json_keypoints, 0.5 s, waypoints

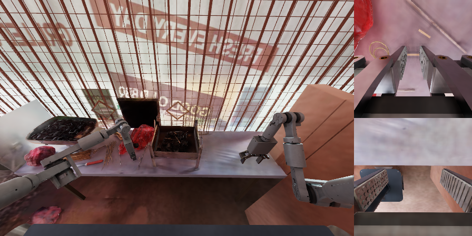R 430 -422 133, 0 0 -100, 0 -100 0, 81. L 536 313 20, -1 -1 -100, -87 -49 1, 20. Base. Camera 55 2 747, 79 0 -61, 0 -100 0
{"right": {"points": [430.7, -421.2, 253.3, 430.3, -371.5, 133.1, 430.2, -472.1, 133.6]}, "left": {"points": [537.0, 313.9, 140.3, 518.7, 302.9, 20.5, 553.9, 322.6, 20.2]}, "base": [0.0, 0.0, 0.000]}

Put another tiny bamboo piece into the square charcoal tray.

{"right": {"points": [430.9, -421.1, 253.5, 430.5, -371.4, 133.2, 430.4, -472.0, 133.7]}, "left": {"points": [532.0, 305.6, 251.8, 521.2, 289.2, 131.9, 553.0, 310.2, 132.2]}, "base": [-0.1, 0.1, 0.000]}
